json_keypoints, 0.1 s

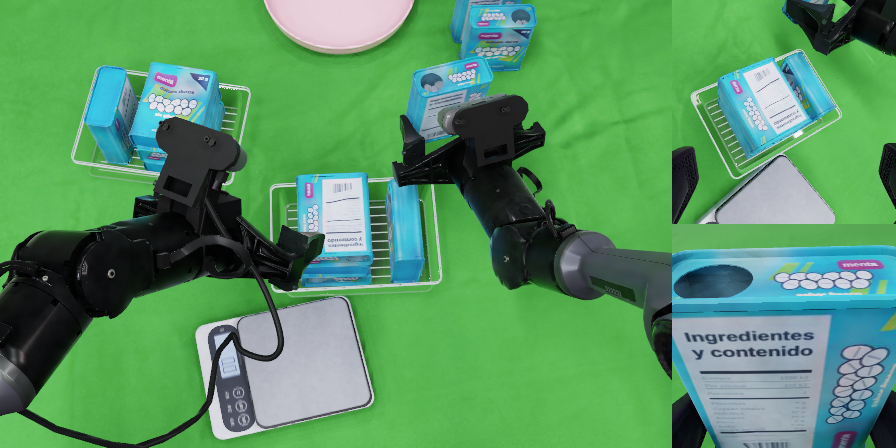R 472 -127 136, 90 22 -37, 23 -97 -3, 81. L 311 70 248, 43 -53 -73, -52 -81 28, 98. Camera 12 29 948, 38 -3 -92, -8 -100 0
{"right": {"points": [363.4, -154.0, 180.5, 460.1, -78.1, 137.6, 483.2, -176.4, 134.5]}, "left": {"points": [259.5, 133.2, 335.1, 280.4, 22.2, 263.7, 342.0, 116.9, 231.3]}}

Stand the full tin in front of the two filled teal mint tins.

{"right": {"points": [414.4, -185.6, 145.9, 520.6, -127.4, 101.6, 529.9, -221.4, 101.1]}, "left": {"points": [277.9, 150.3, 331.6, 265.9, 29.7, 274.6, 330.6, 110.0, 215.2]}}
